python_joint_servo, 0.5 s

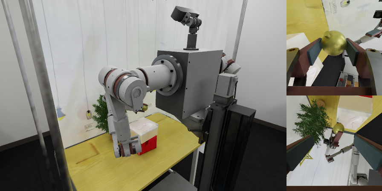R joints 124 -90 88 114 66 -114 -51, 395 -163 365, 6 83 -56, -97 -7 -21, 78. L joints -97 -102 116 -112 -53 92 -27, 382 -54 285, -14 -90 -42, -21 -39 90, 47. Camera -420 636 771, 72 -61 -34, -65 -76 0
right.servo_j([2.157, -1.576, 1.537, 1.984, 1.157, -1.998, -0.892])
right.gripper.move(0.078)
left.servo_j([-1.693, -1.777, 2.032, -1.956, -0.919, 1.610, -0.480])
left.gripper.move(0.047)

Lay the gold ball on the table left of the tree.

right.servo_j([2.152, -1.578, 1.531, 1.986, 1.154, -1.998, -0.892])
left.servo_j([-1.855, -1.543, 1.968, -2.048, -1.022, 2.047, -0.523])
left.gripper.move(0.030)
